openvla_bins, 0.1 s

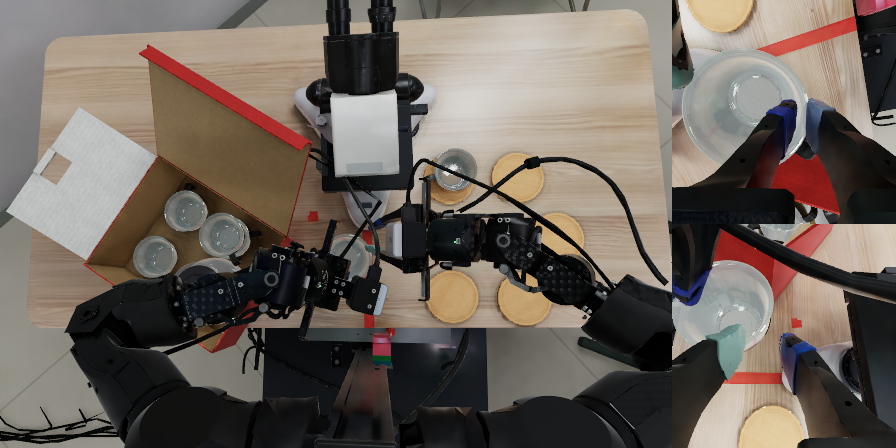R 53 21 724, -81 0 59, 1 -100 2, 23. L 8 85 746, 37 13 92, -28 96 -2, 5. Camera 926, -7 -14 -99

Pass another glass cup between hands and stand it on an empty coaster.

127 128 128 128 128 127 63 131 128 128 128 128 130 0
